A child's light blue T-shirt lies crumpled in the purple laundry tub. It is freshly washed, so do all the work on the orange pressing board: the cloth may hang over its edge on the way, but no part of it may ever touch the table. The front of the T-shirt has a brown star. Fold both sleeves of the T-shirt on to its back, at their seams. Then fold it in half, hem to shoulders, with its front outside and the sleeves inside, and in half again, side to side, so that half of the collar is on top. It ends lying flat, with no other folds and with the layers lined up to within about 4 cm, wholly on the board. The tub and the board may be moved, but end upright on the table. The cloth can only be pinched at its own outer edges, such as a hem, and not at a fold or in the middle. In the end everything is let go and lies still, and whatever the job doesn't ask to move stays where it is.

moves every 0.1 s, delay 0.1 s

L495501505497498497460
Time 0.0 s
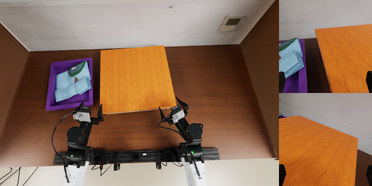C565 R537680317454503589586476545095 L440685318510509599599503490095

L490502510495497493460
L482502517491494487461
L478498522490493483479
L478494525490493480490
L478493527491493479500
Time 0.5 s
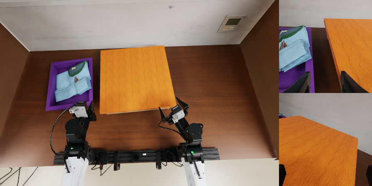C565 R537680317454503589586476545095 L432690325501525597599490502036

L478493527492491478500
L477492529493490478500
L475491530494488479500
L473491530494487479500
L472492530494486480500
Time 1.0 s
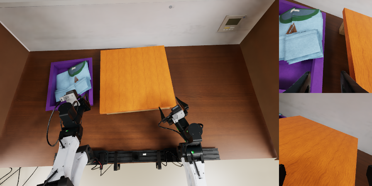C565 R537680317454503589586476545095 L422694335495543590592467521036

L471494530494485480500
L471496530495484481500
L471497529495482481500
L471498528495481482500
L469498527495479482500
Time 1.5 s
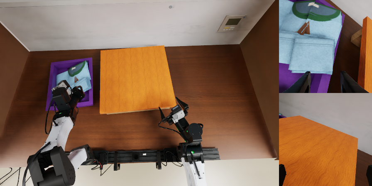C565 R537680317454503589586476545095 L413696346491557582576451543036

L467499527495478483500
L466500527495478483500
L466501527496478484500
L466501527496477484500
L466502528496477484500
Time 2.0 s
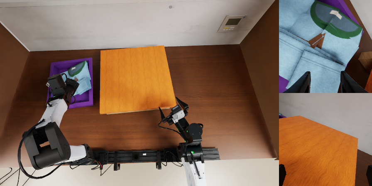C565 R537680317454503589586476545095 L403700356486570570551444566036

L465503529496476484500
L463504530496476485500
L463505529495476485500
L462504529495475486500
L462503529496475487500
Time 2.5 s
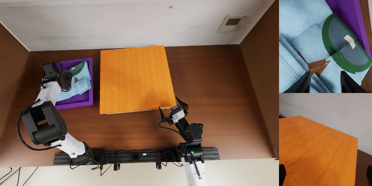C565 R537680317454503589586476545095 L393703366485580558522446581036

L463503529497474488500
L463504528496474489500
L463506528496474489500
L462508528496473489500
L464513526497475491500
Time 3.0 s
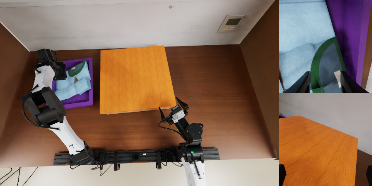C565 R537680317454503589586476545095 L381706379485589542486456588036

L468515524498478493500
L473516519498482494500
L478513514499485496500
L482514509500490498500
L486514505500493500500
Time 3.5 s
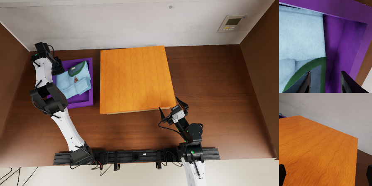C565 R537680317454503589586476545095 L374711387485592536466461586036

L489515502499495500500
L490515501499496501500
L491514501499496501500
L490513501499497501500
L491516501499497501500
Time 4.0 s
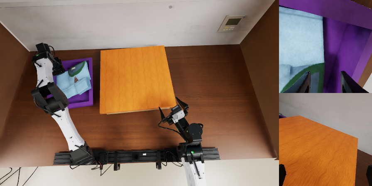C565 R537680317454503589586476545095 L373715388485592535463462585036

L491516502499497501500
L491512501499497501500
L491510499499497501500
L491506500500497501500
L492505500500497501500
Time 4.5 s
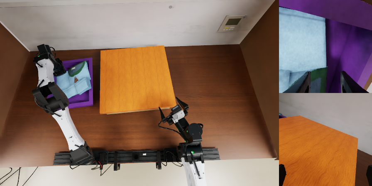C565 R537680317454503589586476545095 L373718388485593534463463585036

L492505500500497501500
L491505500500497502500
L492504500
L495503499
L497502499
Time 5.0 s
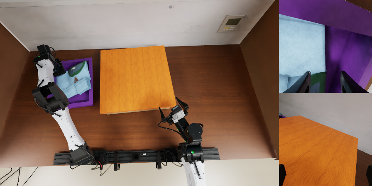C565 R537680317454503589586476545095 L371719388484593534461462584036

hold
hold
hold
hold
L498505501500501499489
L495508501499501499489
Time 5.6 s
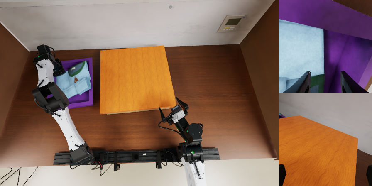C565 R537680317454503589586476545095 L371719388483592534461461584033

L494509502500501499494
L495508502
L496504503
L496502506
L497503506
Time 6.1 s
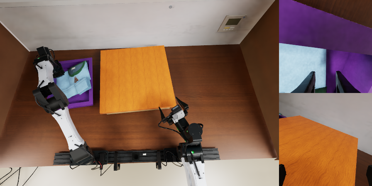C565 R537680317454503589586476545095 L367723389482593534460462583025

L499502504
L501501502500503499500
L502499502500503499500
L503497502500503499500
L503497502500503499500
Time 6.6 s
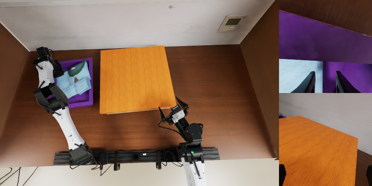C565 R537680317454503589586476545095 L366724389482593533460462583025

L503498502501503499500
L503499502
L503500501
L502500499
L501500498
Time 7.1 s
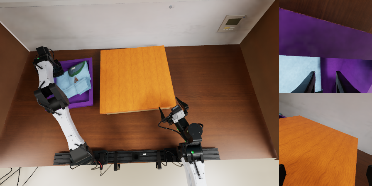C565 R537680317454503589586476545095 L367724390483592535461462584025

hold
L500498499
L499494501
L499494501
L499494501
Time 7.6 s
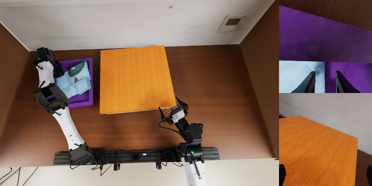C565 R537680317454503589586476545095 L367725389485593534461463585025

L500494501
L500494501
L500494501
L499494501
L499494501
L499494501
L500494501
L499494501
L499495501
L500497501
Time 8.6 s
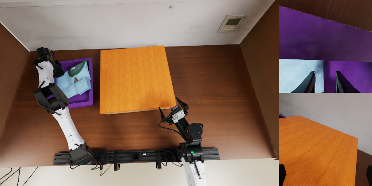C565 R537680317454503589586476545095 L367725389484593534461462584025

L500498500
L500498500
hold
hold
L500503500
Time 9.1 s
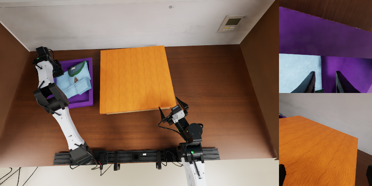C565 R537680317454503589586476545095 L367723390484592535462462584025

L500503499
L500505500
L499507501499499501500
L499508500
L499510500
L500512499
L501512498
L501511498
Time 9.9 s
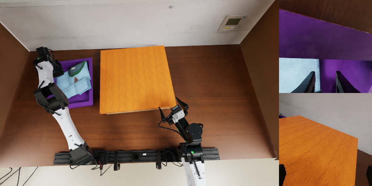C565 R537680317454503589586476545095 L367724390483592535462461584025

L500511499
L501512498
L500512499
L501513498
L501512498
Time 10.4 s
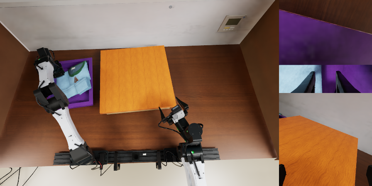C565 R537680317454503589586476545095 L366726390483592536462461584025

L501513498
L501514497
L501512498
L501512498
L501511498
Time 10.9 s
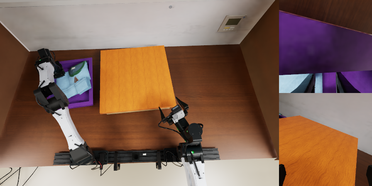C565 R537680317454503589586476545095 L366727390483592536462460583025

L501511497
L501511497
L501511497
L501511497
L501510497
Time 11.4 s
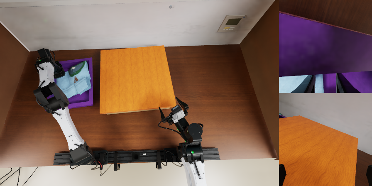C565 R537680317454503589586476545095 L366727391483592536462460583025

L501510497
L501510497
L501510497
L501509497
L501509497
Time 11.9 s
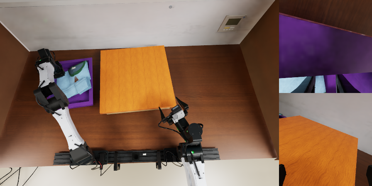C565 R537680317454503589586476545095 L366727391482592536461460583025

L501509497
L501508497
L500500500500500500500
hold
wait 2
L500503500500500500475
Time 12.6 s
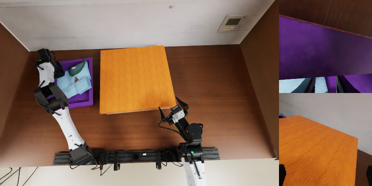C565 R537680317454503589586476545095 L366727390482592536461460583025

L500505500500500500475
L499503501500500500487
L500503499500500500488
L499502499500500500488
L500503499
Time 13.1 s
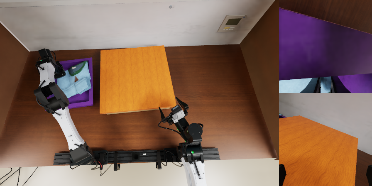C565 R537680317454503589586476545095 L366728391482591537461459583013

L500503498
L500503498
L500503498
L500503498
L500503498
L500503498
L500503498
R500500500500500500460 L500494498500501501490
R500500500500500500460 L500486498501501501490
R500500500500500500462 L499471498502501502490
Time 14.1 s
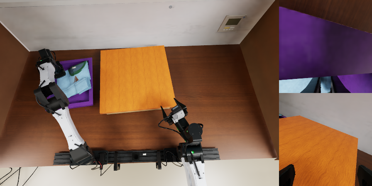C565 R537680317454503589586476545065 L366728391482591536461459583013

R500500500500500500479 L499457500504501503490
R500500500500500500490 L498457502505501503490
L500444503506502505490
L502432501507504506490
L503420500507505508490
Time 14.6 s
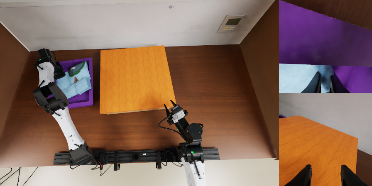C565 R537680317454503589586476545035 L367726387482593532460464584012

L501428503508505507490
L498443506508504507490
L501444503507505508490
L505436497505506509490
L508423493504507510490
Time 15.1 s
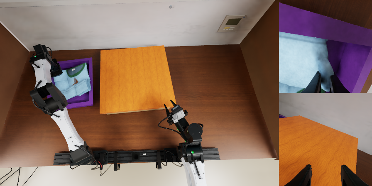C565 R537680317454503589586476545035 L369714384481593531464464586012

L507428497506507510490
L507429501509508510490
L509429499509508509490
L513427495508509508490
L512438497507508507490
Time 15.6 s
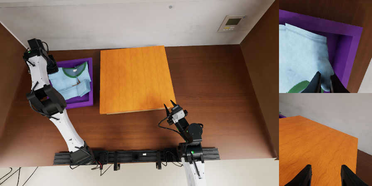C565 R537680317454503589586476545035 L370699380476592532471462588012

L512436499512509509490
L512433498515510511490
L513430495516511511490
L513424494520513513490
L513424494522514514490
